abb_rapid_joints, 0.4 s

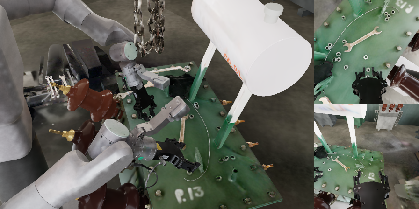R joints -6 20 -4 -126 31 62 -15, 459 -227 159, 80 10 -58, 14 -99 1, 70. L joints -71 43 97 -91 -71 45 -4, 453 100 17, 24 -34 -91, -82 -57 0, 26. Camera 211 -718 812, 24 72 -66, 95 -32 0
T_ROB_R: MoveAbsJ [-6.1,19.8,-3.6,-126.1,31.3,61.5,-14.6], vmax, fine, tool0;
T_ROB_R: g_MoveTo 70.0;
T_ROB_L: MoveAbsJ [-70.8,42.9,97.4,-91.0,-71.5,45.4,-4.2], vmax, fine, tool0;
T_ROB_L: g_MoveTo 25.9;

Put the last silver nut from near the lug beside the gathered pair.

T_ROB_L: MoveAbsJ [-67.5,43.4,89.2,-96.5,-90.1,50.6,19.0], vmax, fine, tool0;
T_ROB_L: g_MoveTo 26.4;
